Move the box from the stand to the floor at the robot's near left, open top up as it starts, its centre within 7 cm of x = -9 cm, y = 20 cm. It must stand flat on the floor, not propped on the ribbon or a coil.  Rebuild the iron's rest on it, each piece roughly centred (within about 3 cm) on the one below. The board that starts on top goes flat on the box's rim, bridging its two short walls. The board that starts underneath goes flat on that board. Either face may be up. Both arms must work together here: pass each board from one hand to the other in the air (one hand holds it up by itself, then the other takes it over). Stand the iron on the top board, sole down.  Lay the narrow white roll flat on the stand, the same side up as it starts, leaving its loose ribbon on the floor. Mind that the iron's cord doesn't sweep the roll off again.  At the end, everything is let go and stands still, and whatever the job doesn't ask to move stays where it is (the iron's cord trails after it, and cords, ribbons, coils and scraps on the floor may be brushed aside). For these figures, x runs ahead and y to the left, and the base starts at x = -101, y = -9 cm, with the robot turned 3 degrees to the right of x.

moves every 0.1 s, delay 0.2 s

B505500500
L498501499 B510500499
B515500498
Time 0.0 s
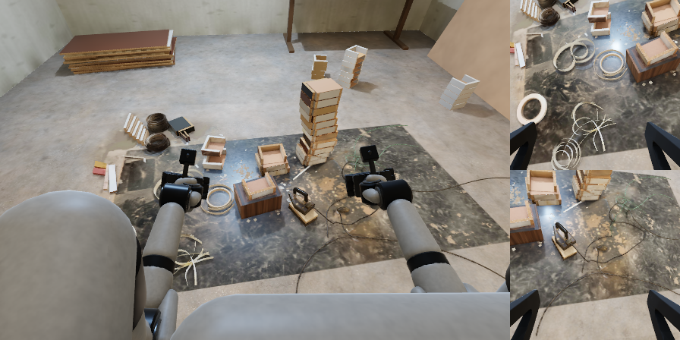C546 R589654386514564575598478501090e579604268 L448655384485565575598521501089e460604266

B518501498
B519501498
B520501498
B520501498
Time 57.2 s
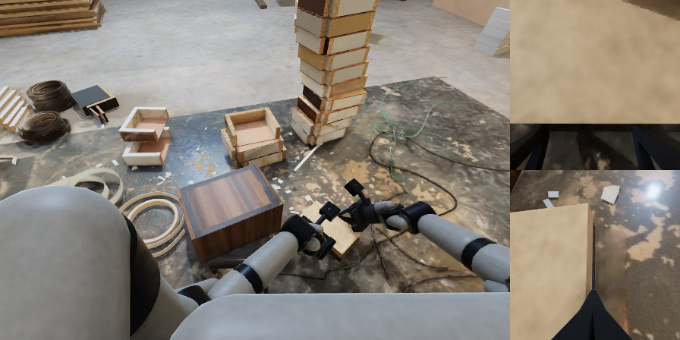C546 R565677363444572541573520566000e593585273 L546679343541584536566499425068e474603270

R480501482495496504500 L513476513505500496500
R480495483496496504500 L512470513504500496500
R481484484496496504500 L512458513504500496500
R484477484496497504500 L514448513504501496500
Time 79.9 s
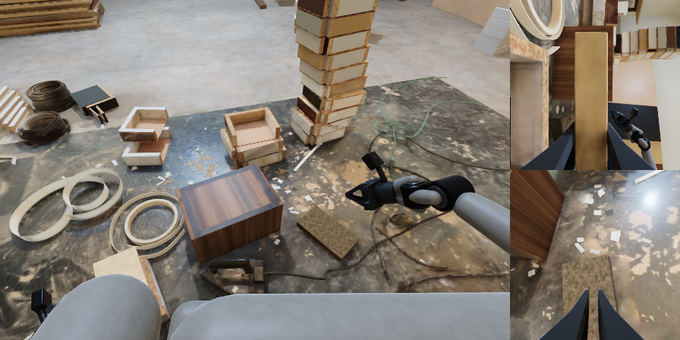C546 R566648362443568546578528556007e607577261 L411656301554511583509401508022e430594219

R507514501499493494500 L495511503
R506511501500495495500 L498508500
R503506500500498497500 L496506500
R501504498 L496505501
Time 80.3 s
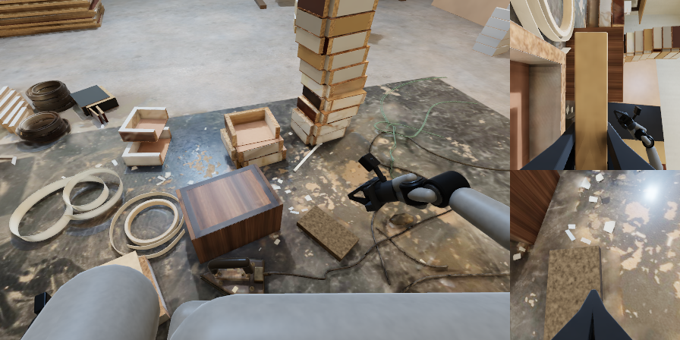C546 R568651363444572541574521563000e606577265 L409661301555512583510401508022e429595223

R501504498 L498506502
R502505498 L497505501
R501504498 L497505501
R501504498 L497504501
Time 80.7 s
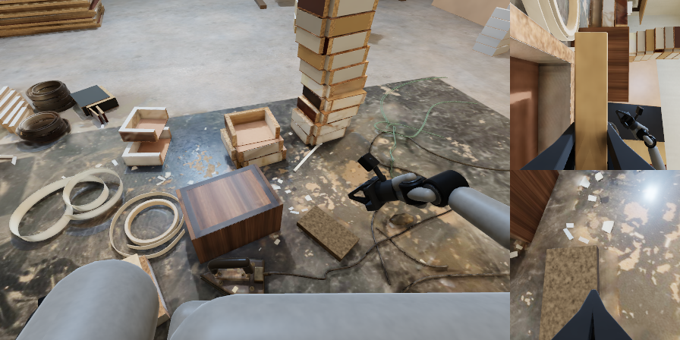C546 R568652364445572541574520564000e606576266 L409664301554512583510401508022e429595226

R501504498 L497501501
R501504498 L496499501
R501504498 L497499500
R501504498 L497499500
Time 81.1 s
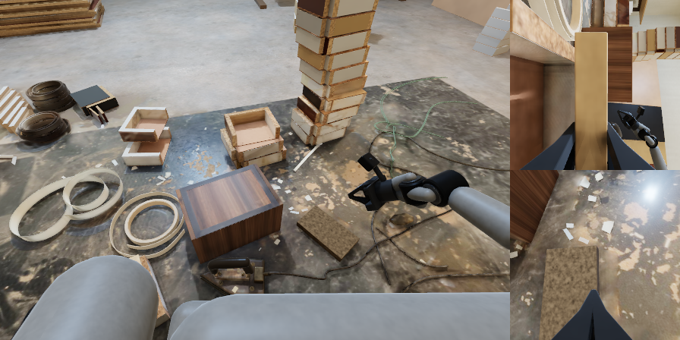C546 R568652364444572541574520564000e606576266 L409665301554511583510401507022e429595227

R501503498 L497499500
R501503499 L497499500
R501503499 L497499500
R501502499 L497499500
R501502499 L497499500
R501502499 L497499500
R501502499 L497499500
R501502499 L497499500
L497499500
L498499500
L498499500
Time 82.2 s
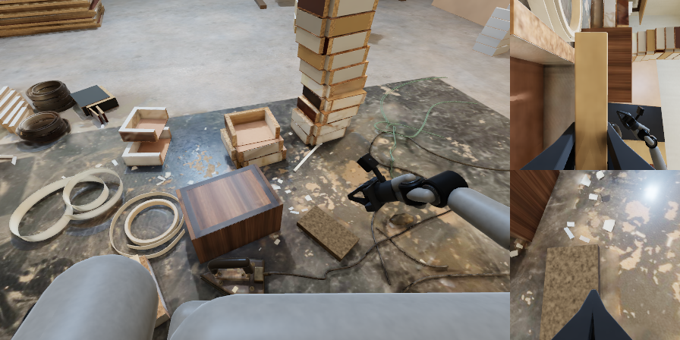C546 R568652363444573540574520565000e606576266 L409665301554511583510401507022e428595228

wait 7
L500504500
L500508501500500501490
L500510502
L499509503501499501490
L499505503501499500540
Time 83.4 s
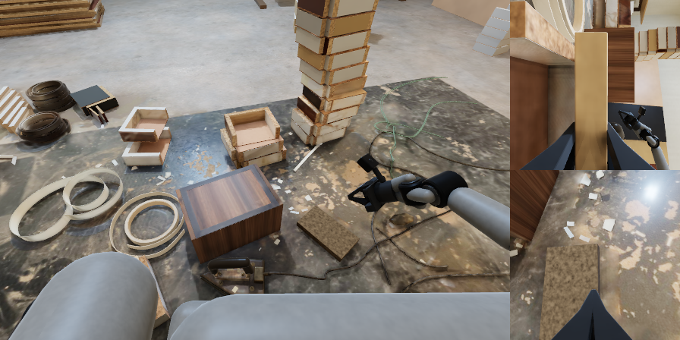C546 R568652363445573540574520564000e606576266 L409667301554512583511401508022e428595229

L500502502500500500540
L501502500500500500540
L502502500500500500523
L502503499499500500509
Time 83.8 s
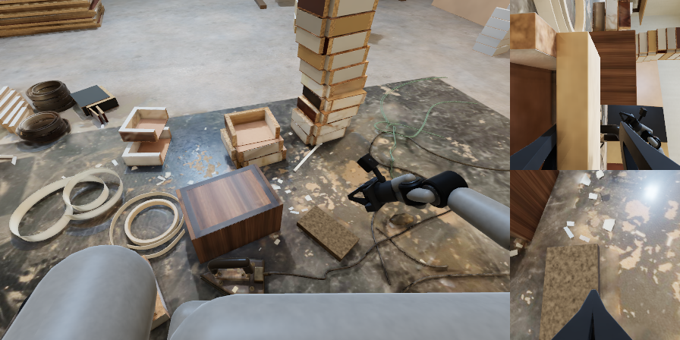C546 R568652363445573540574520564000e606576266 L408668302554511584511401506053e428595232

L502504498
L501504498
L501504498
L502504499
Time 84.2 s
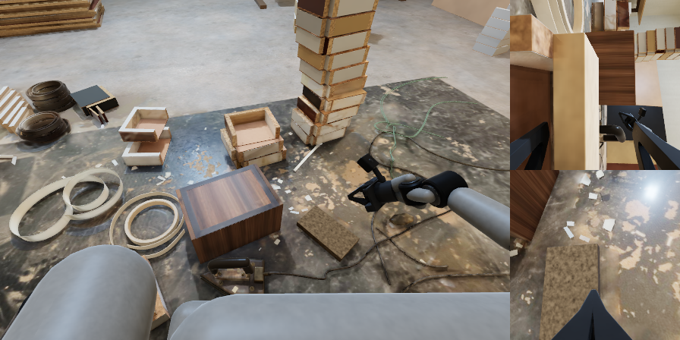C546 R568652363445573540574520564000e606576266 L408667302554511584511401506068e427595232

L492503492499498500500
L482503486499496500500
L475499481498495503500
L472493480498496506500
L481494484498497505500
L494486491497499509500
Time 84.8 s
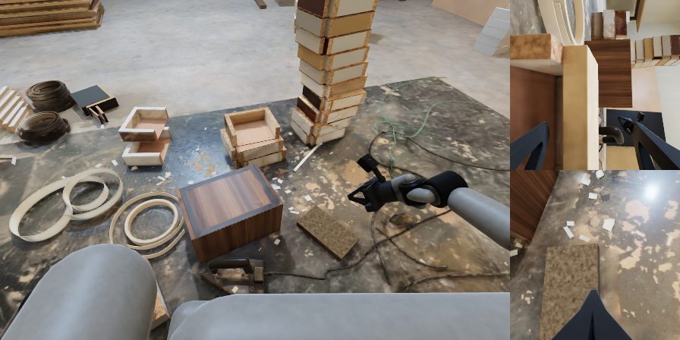C546 R568652363445573540574520564000e606576266 L401666298549511586512401505068e427594231

L503475498496500514500
L505480494497500512500
L508486491495499511500
L509481494495499514500
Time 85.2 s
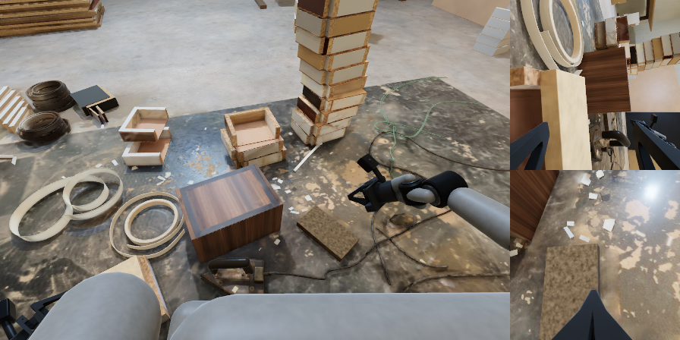C546 R568652363445573540574520564000e606576266 L396655298546519587528404506068e429593219

L503480497497499512500
L507483503496500512500
L511482506494500516500e528514493
L514479515495501519500e531518500
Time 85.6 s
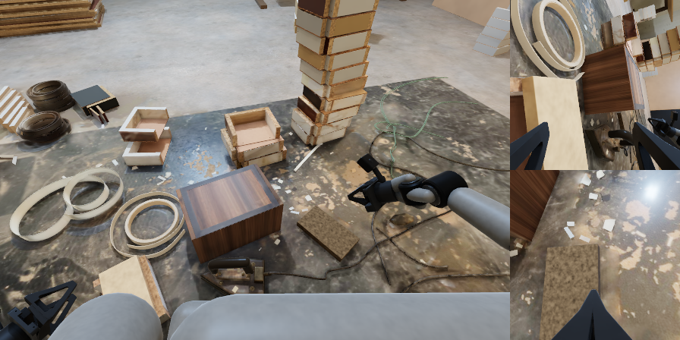C546 R568652363445573540574520564000e606576266 L397647298542528586544410508068e435593209

L515485522495500519500
L520493527494501517500
L518497527493500516500
L515501522494500512500e513513515
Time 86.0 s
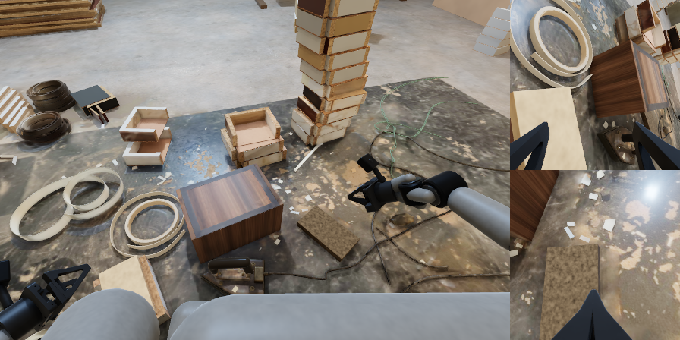C546 R568652363445573540574520564000e606576266 L404639305533545583566426514068e445599209

L516501523495501511500e513513517
L516502526494501513500
L518500526495501512500
L516499526495501512500
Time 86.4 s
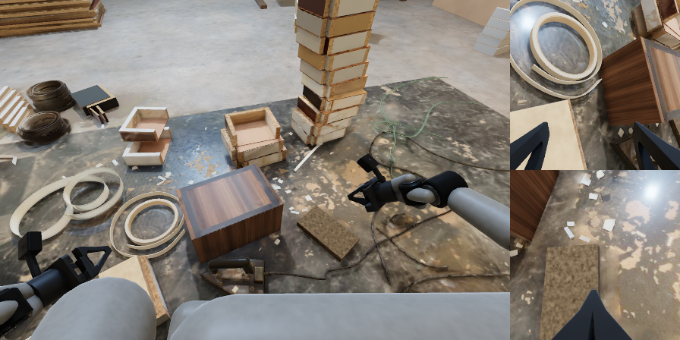C546 R568652363445573540574520564000e606576266 L410639315525557578579441518068e449603214

L516502526494500513500
L516500525495501512500
L515498525495501513500
L515500526494501514500
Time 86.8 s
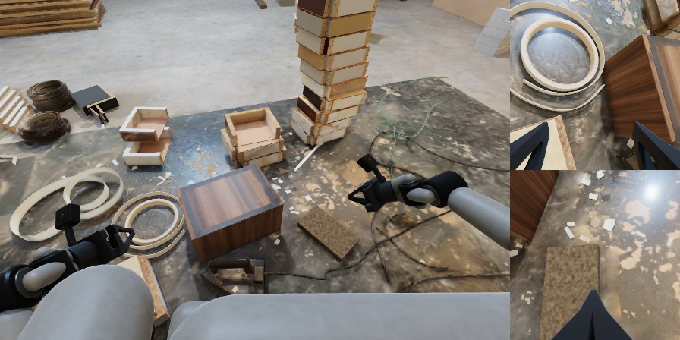C546 R568652363445573540574520564000e606576266 L418638326517566573588456519068e450606221

L518499527495502512500
L516498525496501512500
L519499524495502512500
L525498526495504512500e497501525
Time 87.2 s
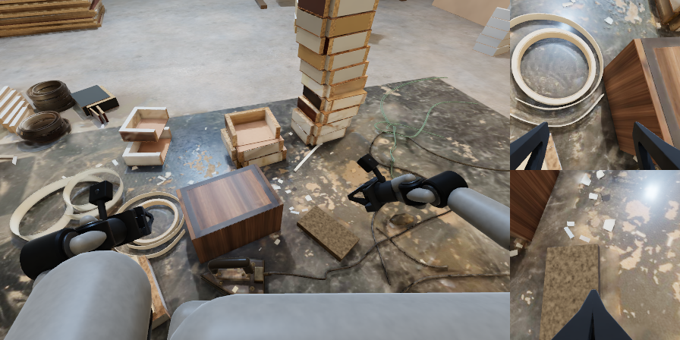C546 R568652363445573540574520564000e606576266 L425638336507573568595474519068e450608230

L511497517498502508500
L513498514498503506500
L518502514497503508500
L530500520497506509500
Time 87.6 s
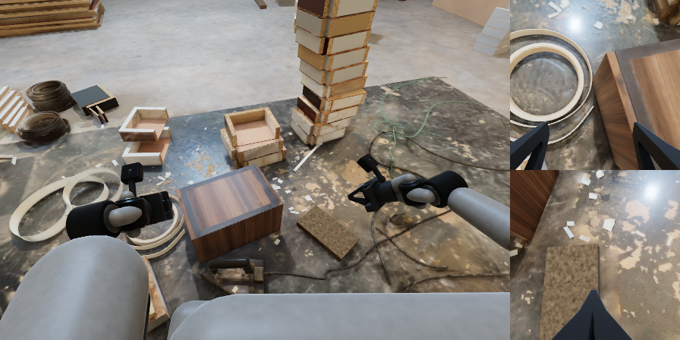C546 R568652363445573540574520564000e606576266 L434637345501576565598486515068e449608238

L516499514498503506500
L517499511498504504500e510503514
L524501511498506505500e511503514
L539500514499509502500
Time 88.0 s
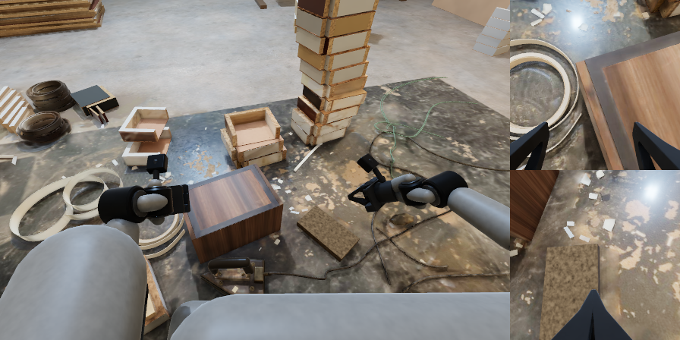C546 R568652363445573540574520564000e606576266 L443637351500577563599494508068e449608244

L522498510499505502500
L519500507499505502500
L527501507499508502500
L537501508499510501500e505500511
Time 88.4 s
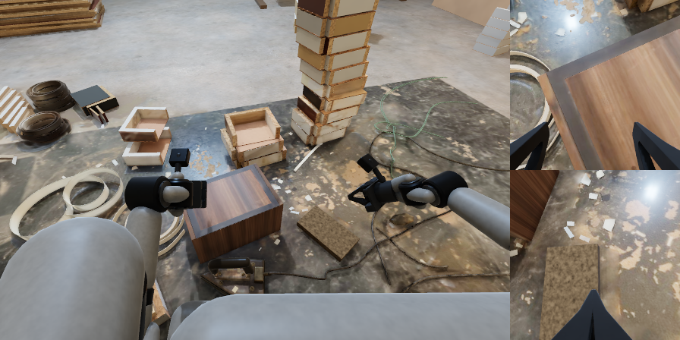C546 R568652363445573540574520564000e606576266 L455636356503579562600498498068e451608249

L519500507500506502500e507501508
L523500506500506500500
L530501506499508500500
L538500507499510500500
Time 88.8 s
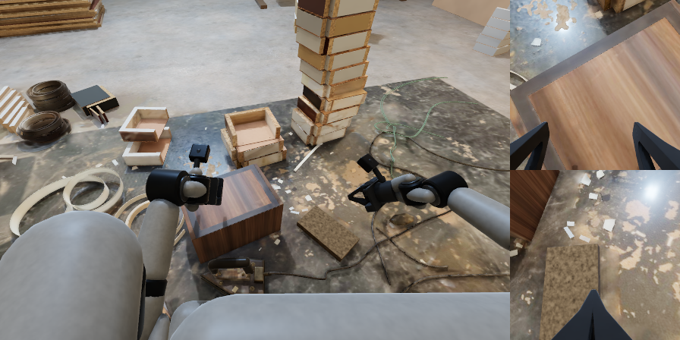C546 R568652363445573540574520564000e606576266 L465636359508579561599500486068e452607253

L522499507500506501500
L522500505500506501500
L529501503500507501500
L539500503500509500500
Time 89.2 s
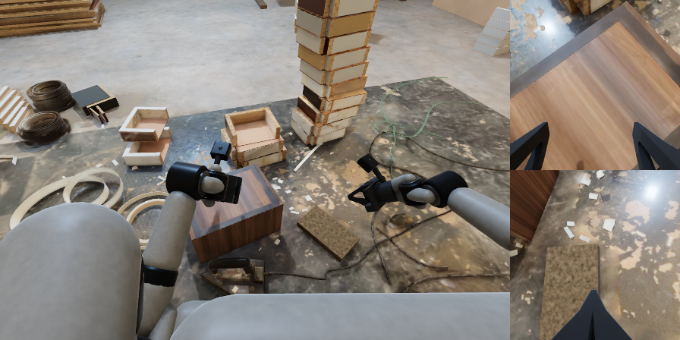C546 R568652363445573540574520564000e606576266 L477636360515580559597500475068e452606257

L523499503500505500500
L522499502500505501500
L530500499500507501500
L540501496500509500500
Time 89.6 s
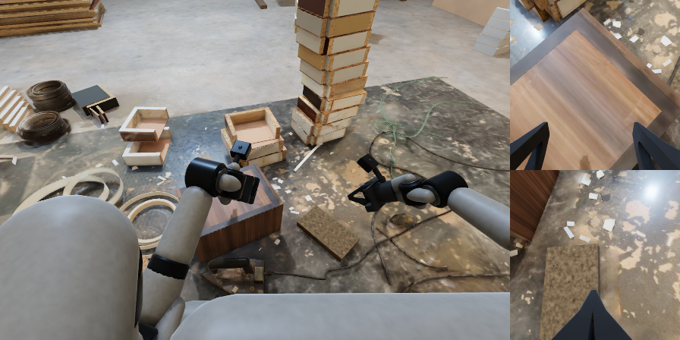C546 R568652363445573540574520564000e606576266 L489637361521580556594500465068e453605261

L524499499500505500500e511501505
L522499497500504501500e512502503
L530501493499505501500
L539503488499507501500
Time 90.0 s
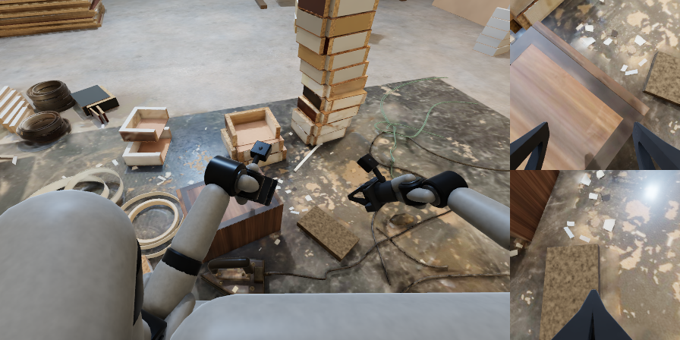C546 R568652363445573540574520564000e606576266 L501636360527580553589500455068e456604264

L523501494500504501500
L520500494500503501500
L526501490499504502500
L535501485499506502500
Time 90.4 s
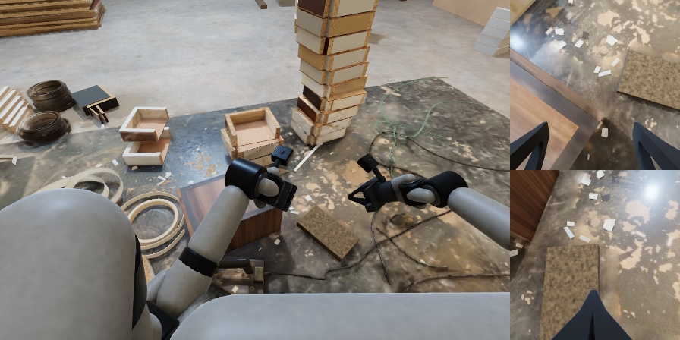C546 R568652363445573540574520564000e606576266 L514637356532581550585499448068e459604265

L523500491500504501500
R500504500 L520502492500503501500
R500508500 L526504489500504502500e517503499
R500511500 L536503484499506501500e521503499
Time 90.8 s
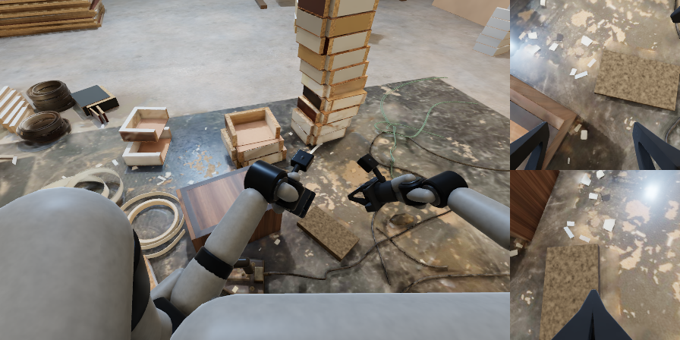C546 R568653363445573540574520564000e606577266 L525638351534582546581499442068e463604266

R497507501 L525501489499504500500
R496508500 L520510490499504501500
R497511500500499501500 L522519490499505501500
R498513499 L529523487499507501500
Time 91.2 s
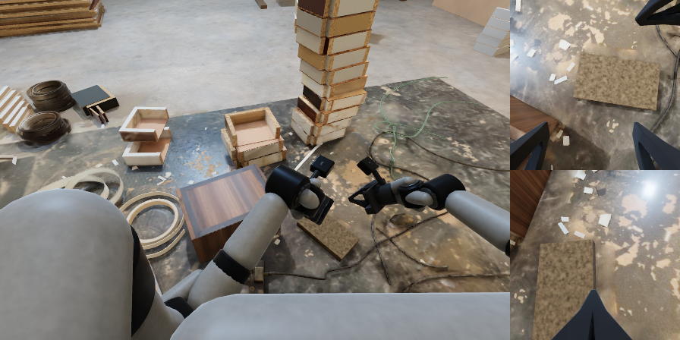C546 R569656364446574541575519564000e605578266 L535639347536583543577500436068e468605266

R497509499 L518512493500504500500
R496506501 L508517498501503500500
R497508500 L503524502501503500500
R497509499 L501530499500503501500
